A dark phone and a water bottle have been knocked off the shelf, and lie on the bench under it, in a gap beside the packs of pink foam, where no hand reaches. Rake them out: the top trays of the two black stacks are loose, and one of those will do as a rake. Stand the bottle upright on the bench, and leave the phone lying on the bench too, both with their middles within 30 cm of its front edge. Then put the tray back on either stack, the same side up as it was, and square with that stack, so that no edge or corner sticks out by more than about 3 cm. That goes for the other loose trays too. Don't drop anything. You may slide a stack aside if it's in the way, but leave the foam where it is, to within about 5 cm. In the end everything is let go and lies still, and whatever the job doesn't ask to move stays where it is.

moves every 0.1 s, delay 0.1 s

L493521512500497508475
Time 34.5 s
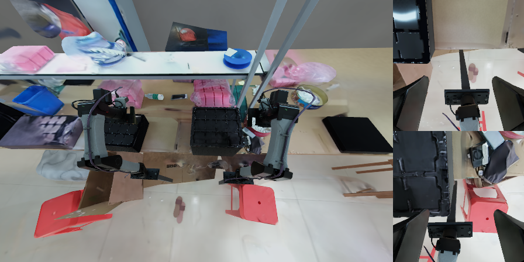C562 R584648337504589546600499493087 L386648347504590544600498495087

L486542524500494515475
L480559534500491522460
L476556543505490525475
L473552547509489526464
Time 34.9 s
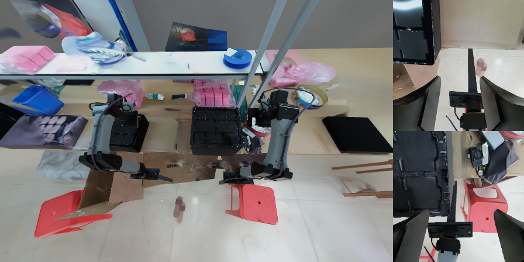C562 R584648337504589546600499493087 L383667351489593536599513497038

L472553549509489526479
L474558544506490523477
L476559539504491520490
L478561531503493516488
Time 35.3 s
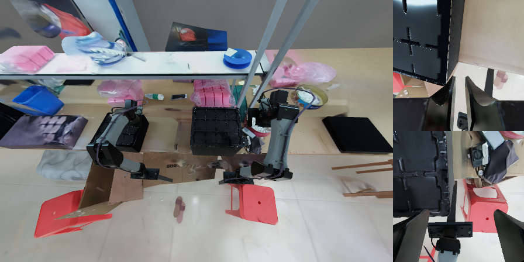C562 R584648337504589546600499493087 L376688361467588533594534504005

L481563525501495513495
L484566518499497509500
L485568514498498506500
L482560511498499505500
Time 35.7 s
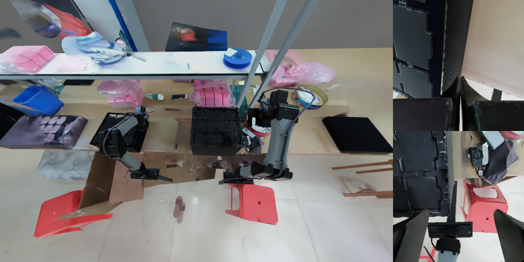C562 R584648337504589546600499493087 L373712365459587527591542504000

L478552510498499504500
L467531511500499504500
L460517510501499505500
L453506508501500507500
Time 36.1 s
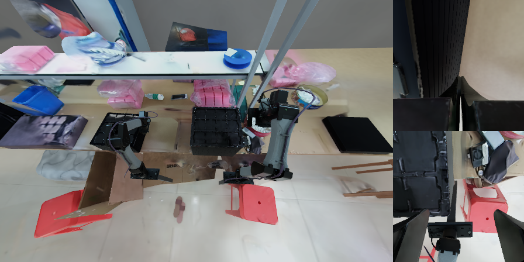C562 R584648337504589546600499493087 L366725367457587524590543505000

L449503507501500509500
L443502507500500512500
L427500508501497517500
L414496508502494519500
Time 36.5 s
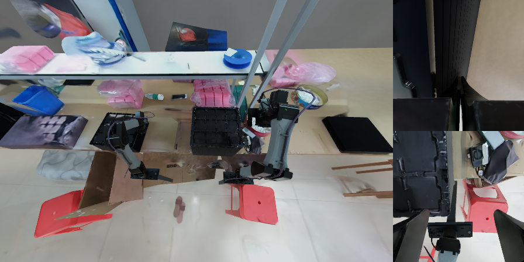C562 R584648337504589546600499493087 L361728368461588526592540501000

L405491507501494521500
L402485509502494520500
L402482510502495519500
L405479512503495518500
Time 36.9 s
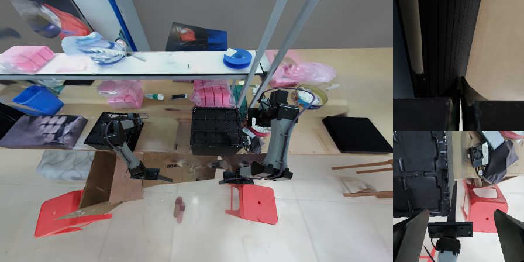C562 R584648337504589546600499493087 L343732368458588524590543503000

L408477514503496517500
L409476515504497516500
L410476516504498516500
L409476514504498515500
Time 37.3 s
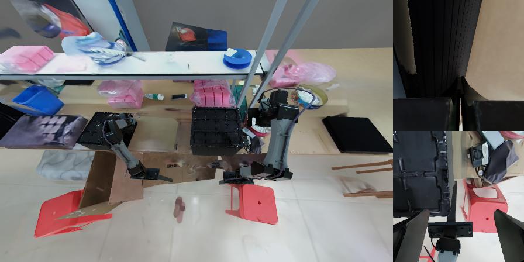C562 R584648337504589546600499493087 L326732370456587523590544503000

L409477512504497515500
L410477511504497514500
L411478508503497514500
L418478506503497513500
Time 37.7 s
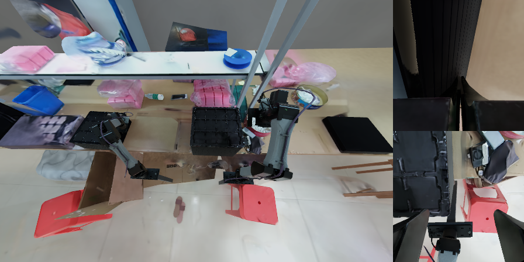C562 R584648337504589546600499493087 L309732373455586524589545504000

L424478503502497513500
L466469498502498509500
L503460494501499505500
L534451491503499499514
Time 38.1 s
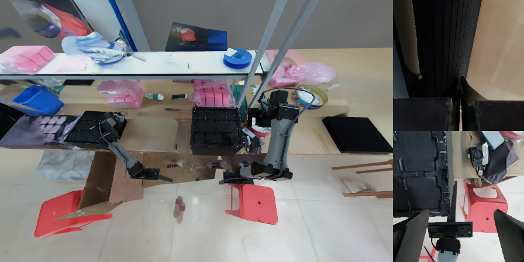C562 R584648337504589546600499493087 L301731374454586524589546504000

L558443492506500493506
R501510508499500500483 L574444495512500484506
R501519516499499500483 L585453497517500476500
R502528524498499500471 L589465493520499468507
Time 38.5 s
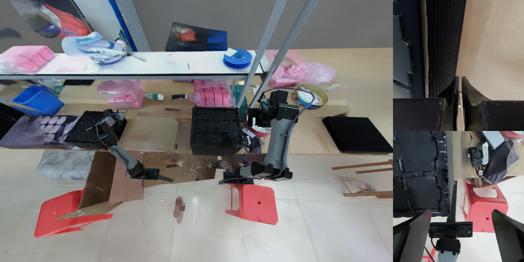C562 R584650338504590544600499493071 L318714372461586533592539508005

R503530530499499500482 L590470492523497463506
R503529534500499500471 L593470494525497461510
R502529534501499500482 L595466498527498460506
R502528534501499500471 L596463502527499459510
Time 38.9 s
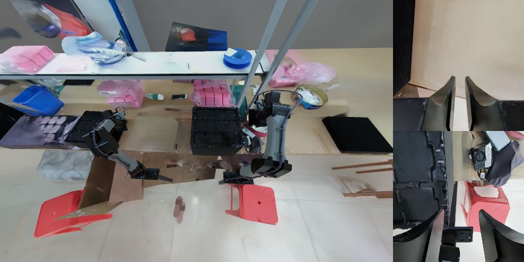C562 R585660345502591541600500494036 L343707367487586550598505517017

R502529533501499500482 L593460506528500460506
R501528532501500500478 L592459508525501460510
R500528529501500500489 L591459507523503460507
R498525524501500500487 L590459507519505460512
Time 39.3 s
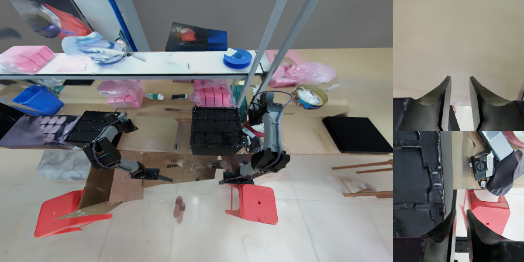C562 R585669352501592539600501495005 L369700366515572567593466517029

R498523519501500500495 L589460504515507461508
R497520513 L588460503511510461512
R496519510 L587461500508512461508
R495519508 L586463498503516461512
